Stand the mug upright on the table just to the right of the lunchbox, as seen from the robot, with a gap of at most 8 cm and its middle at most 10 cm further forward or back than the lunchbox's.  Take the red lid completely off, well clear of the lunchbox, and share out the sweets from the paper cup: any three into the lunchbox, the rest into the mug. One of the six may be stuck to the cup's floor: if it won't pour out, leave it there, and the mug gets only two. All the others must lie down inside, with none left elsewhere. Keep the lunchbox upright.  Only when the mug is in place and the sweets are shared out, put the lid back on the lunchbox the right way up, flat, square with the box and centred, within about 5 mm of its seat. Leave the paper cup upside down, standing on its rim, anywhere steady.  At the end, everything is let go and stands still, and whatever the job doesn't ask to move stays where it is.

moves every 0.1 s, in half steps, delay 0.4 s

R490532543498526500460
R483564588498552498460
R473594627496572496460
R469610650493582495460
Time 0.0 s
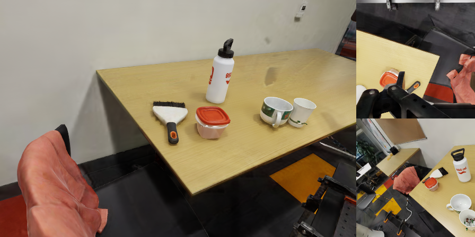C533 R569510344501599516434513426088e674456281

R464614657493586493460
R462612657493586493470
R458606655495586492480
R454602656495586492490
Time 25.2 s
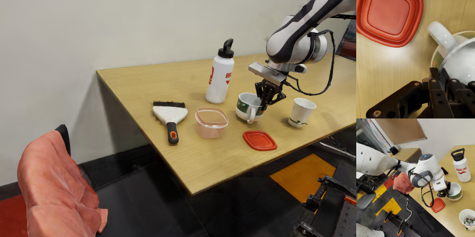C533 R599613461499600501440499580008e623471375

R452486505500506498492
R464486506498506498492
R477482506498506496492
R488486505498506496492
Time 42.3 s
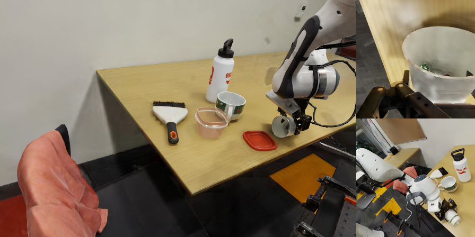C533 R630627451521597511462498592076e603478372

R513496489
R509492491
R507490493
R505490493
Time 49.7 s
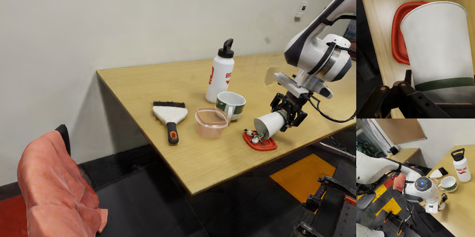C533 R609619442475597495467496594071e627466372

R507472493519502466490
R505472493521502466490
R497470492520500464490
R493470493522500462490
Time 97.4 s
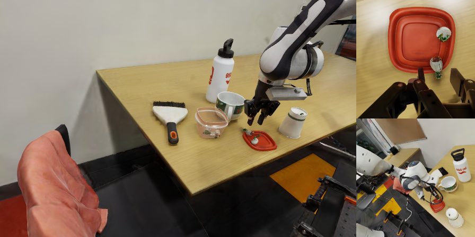C533 R588618440500600500404500471041e616467369

R501494492
R503494492
R505494493
R506492497
R506492499
R506494499
R506494497
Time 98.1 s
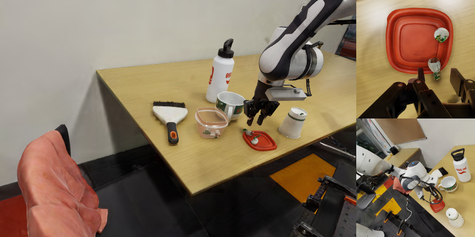C533 R588619440499600500404499472041e615467369

R506494497
R506494497
R506494499
R506494499
R504494500
R504496498
R504496498
R502496498
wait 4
R502508476498496498500
R501518454498490498500
R500524438500486500500
R499524434500484500500
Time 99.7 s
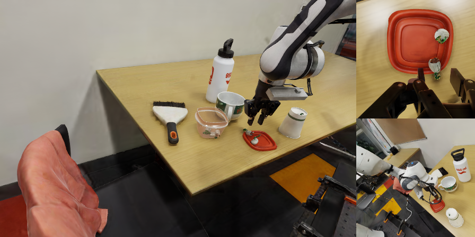C533 R588618439500600500404500472041e615466368

R500518446500486500500
R498516464500490500500
R498518480502492500500
R495522490
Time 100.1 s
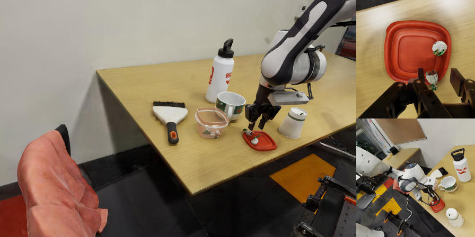C533 R588620433500600500405500468041e614466367

R496526496
R496530500
R496528504
R496530504
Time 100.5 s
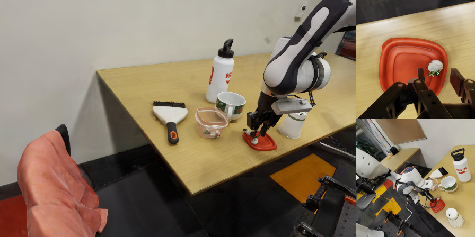C533 R589623427500600500407500464041e614466367

R494532505
R494532505
R494534505
R495528507
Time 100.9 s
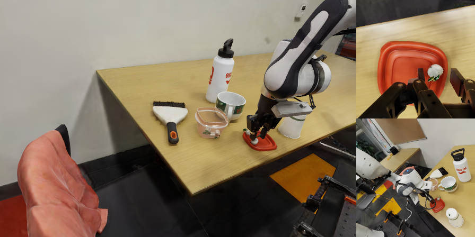C533 R589625426500600500407500463041e613466367

R493524507
R491518509
R491516511
R491516511
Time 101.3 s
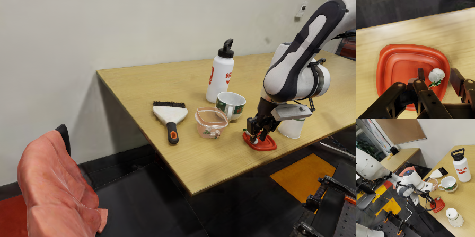C533 R589627426501600500407501463041e613468368

R491516511
R491516511
R491516511
R493514509
R493512507
R494506505
R496502502
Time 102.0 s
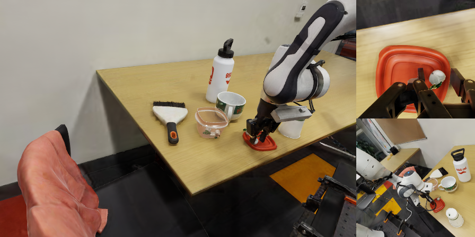C533 R589628426501600500407501463041e612468369

hold
hold
hold
R498500500498502502460
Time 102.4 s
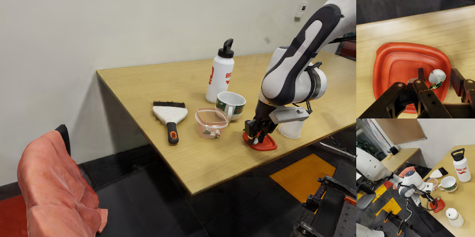C533 R589630427501600500408501461041e612470370

R500500500498502502460
R500500500500502502463
R502500500500502500473
R502500500500502500481
R502500498500502500481
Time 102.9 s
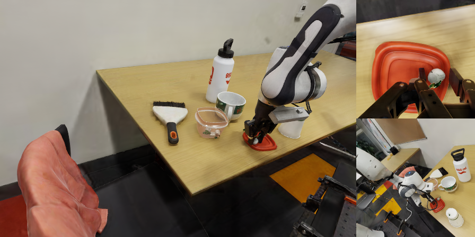C533 R588630427500600500408501461033e612470370

R502460498500502500481
R502420498
R500376502
R504342496
R496344521
R488362543496504498490
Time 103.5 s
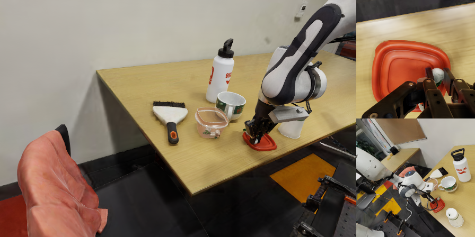C533 R588629427500600501408500461020e613469369

R478408577496506496490
R467452604494506497490
R460486623494506497490
R456506635494506497490
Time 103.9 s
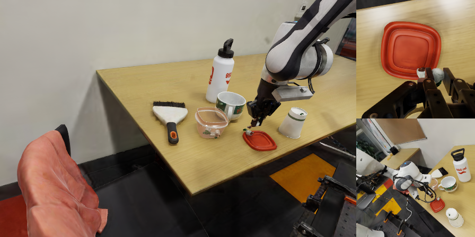C533 R585611433499600502408500461020e616461362

R450518642494508497490
R447520646494508497490
R451540628496506496490
R457560609496506498490
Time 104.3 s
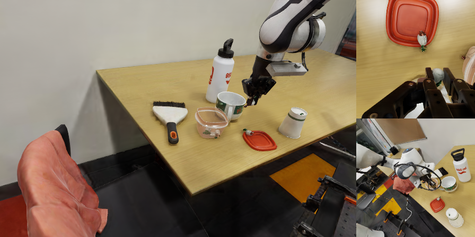C533 R580600447499600502407500462020e617461362

R471582569496506498490
R482596540494506499490
R488598519494504499490
R489594511496504498490
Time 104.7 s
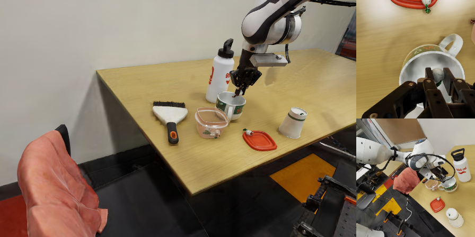C533 R573602467499600502407500463020e612473373

R489562509
R489532509
R489508509
R489494507
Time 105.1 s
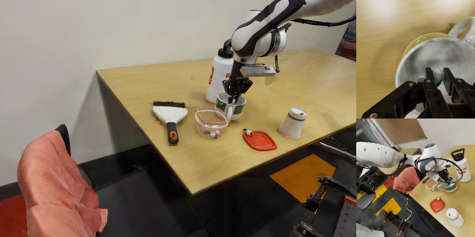C533 R572616473500600500407501464020e609486380

R490492505500504502514
R492494501500504502511
R494496499498504502511
R494496499
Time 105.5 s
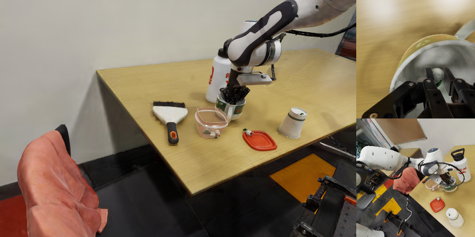C533 R571623473501600500407501464020e608492382

R494496499
R494496499
R494496499
R494496497
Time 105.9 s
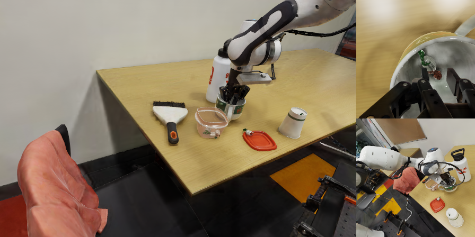C533 R571623474501600500407501464031e608492382

R494498497
R493498495
R495500494
R495500494
R495500494
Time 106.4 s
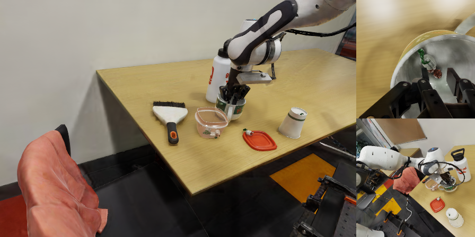C533 R571622474500600501407500464031e608492383

R495500494
R495500494
R495500494
R498500496
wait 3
R500458500
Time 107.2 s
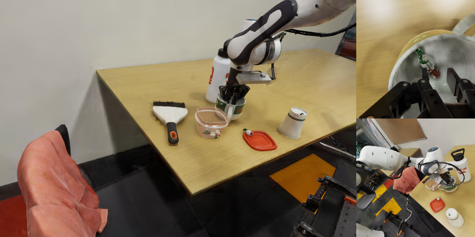C533 R570622474499600500406500465031e608492382

R500418500
R510388481500494498509
R520372460500488498509
R542404419500474498508
R562442383500462498500
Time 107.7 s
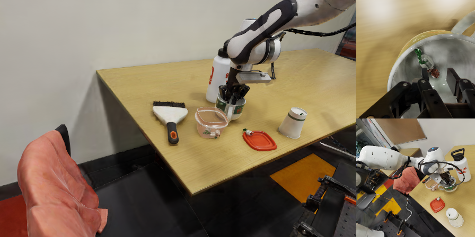C533 R570621474499600500406499465031e609490382

R578476359500454498500
R583494353502450498500
R584516357504454498500
R578528361504460500500
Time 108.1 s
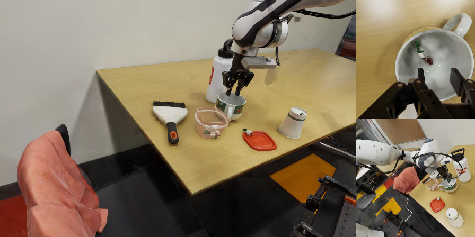C533 R571606472499600500408499461040e611481378

R568552376506472499500
R561570391506480499500
R543550425506486499500
R528524455506488499500
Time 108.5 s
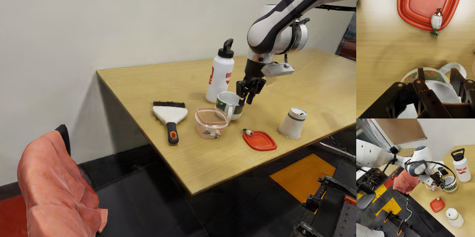C533 R581608454500600497417498444041e615470371

R516502482506490501500
R510492495506490501500
R510490497506490501500
R510490497506490501500
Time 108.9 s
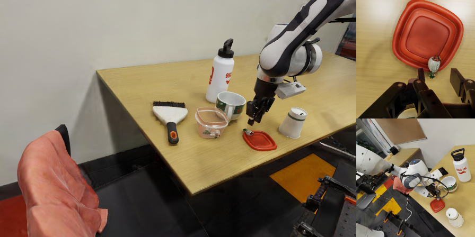C533 R588618440500600497421498439041e617467370

R510490497506492501500
R510490495506492499500
R508490495506492499500
R508490495506492499500
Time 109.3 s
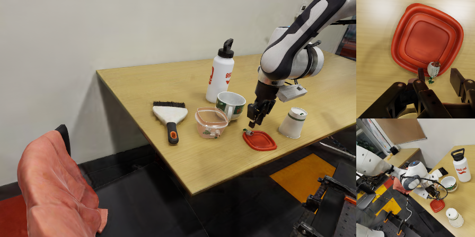C533 R588619439500600497421499439041e617467370

R508490495506492499500
R508490495506492499500
R508490495506492499500
R509490493504492500500
R507492493
R508492495
R506494499
R504496500
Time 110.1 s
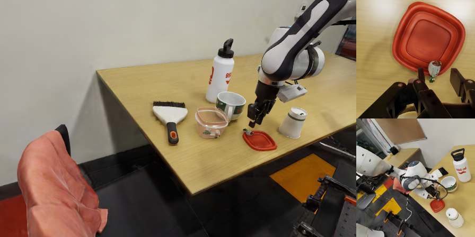C533 R588619439500600499422500437041e618467370

R504498502
R504498500
R504500500
R504500500
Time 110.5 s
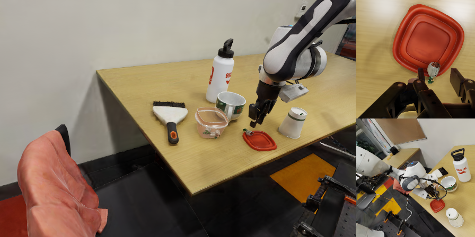C533 R589618438500600500423500436041e618466369

R504498502
R504498502
R504498502
R491514513500508502500
R482526520500516502500
R476532525500520500500
R476542525500520500500
R478546520500516500500
R482550518500512500500
R488548515500510500500
R490544515500508500500
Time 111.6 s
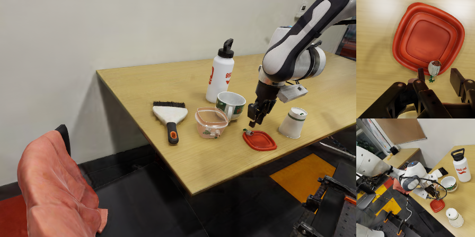C533 R588619439500600500421500439041e617467369

R490534515500508500500
R491530513500508500500
R493530511500508500500
R493532509500508500500
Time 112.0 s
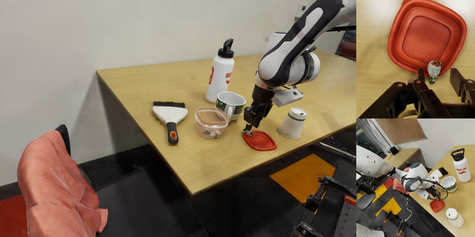C533 R587623440500600500419500441041e616470372

R493534509500508500500
R493528511500508500500
R493524511502508500500
R493518513502508500500
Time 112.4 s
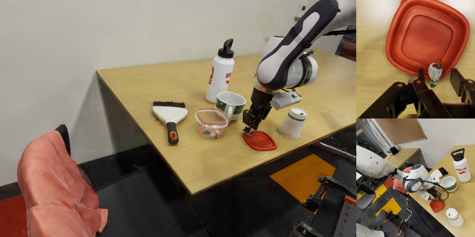C533 R587626440500600499419500441041e615472373

R493516511500508500500
R493516511500508500500
R493514511500508500500
R493514511500508500500
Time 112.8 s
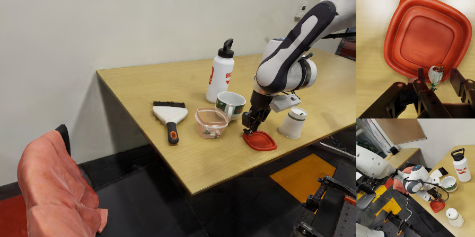C533 R587628440500600500419500441041e615473374

R495514511500508500500
R495516511500508500500
R495516511500508500500
R495516511500508500500
R495516511500508500500
R495516511500508500500
R495514509
R495510507
R496506504
hold
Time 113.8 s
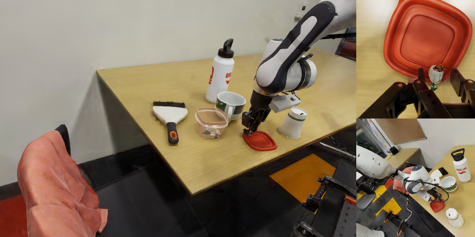C533 R586628440500600500418500442041e615474375

hold
hold
hold
hold
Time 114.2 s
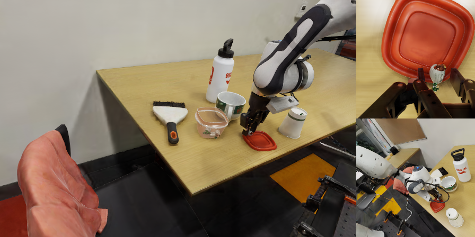C533 R586630441500600500417500444041e614475375

R500500498500500500460
R500500498500500500460
R500500498500500500463
R499500492498498500473
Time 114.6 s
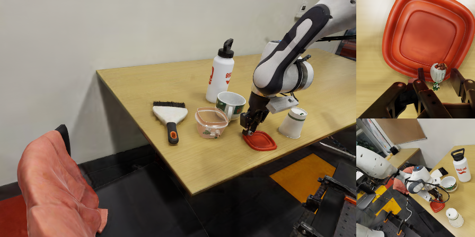C533 R586630441500600500417500444041e614475375

R497502490498498500482
R499502490498498500485
R499466492498498500485
R501430492498500500485
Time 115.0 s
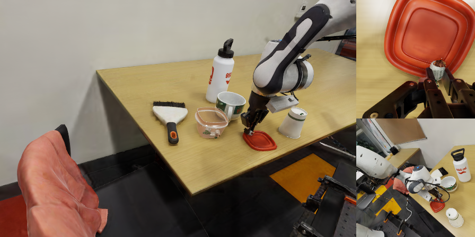C533 R586630442500600501417500444017e614475375

R499386494
R501350490
R491344511496506498490
R483354532496512498490
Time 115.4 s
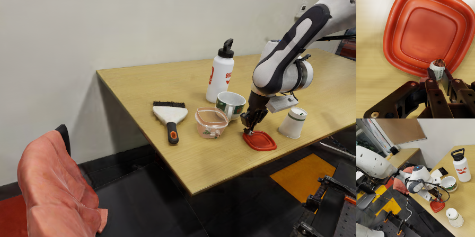C533 R585629442500600501417500444015e614474374

R468400564496520498490
R457442593496524498490
R449480614496526498490
R445504628494528499490
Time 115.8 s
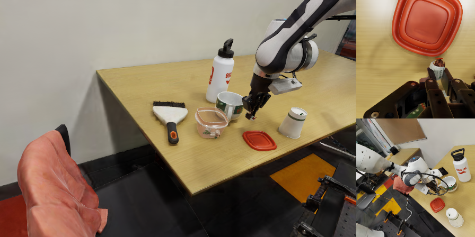C533 R583612446499600502416501446015e616467369

R452540616494524499490
R460564601496520496490
R479586567496512496490
R490596541496506496490
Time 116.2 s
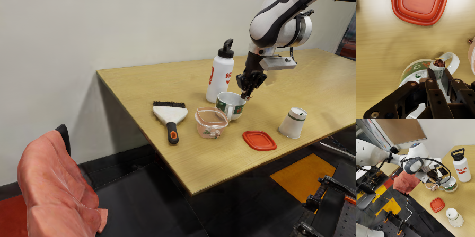C533 R576600459499600502410500456015e615467369

R500596522496504498490
R504592518
R504560518
R504530516
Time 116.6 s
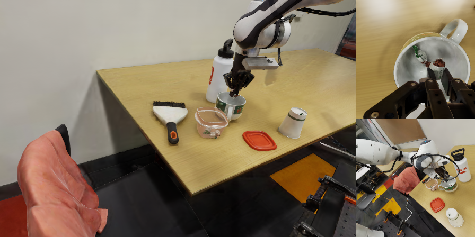C533 R570609471499600502407500464015e610481377

R504506516
R503492514
R505490512500500500516
R507492509500500500516
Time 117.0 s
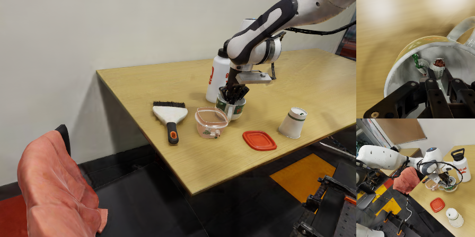C533 R570622472500600500406500465015e608490381

R509494507500500500516
R509494505498500500514
R509496505498500500505
R509496505
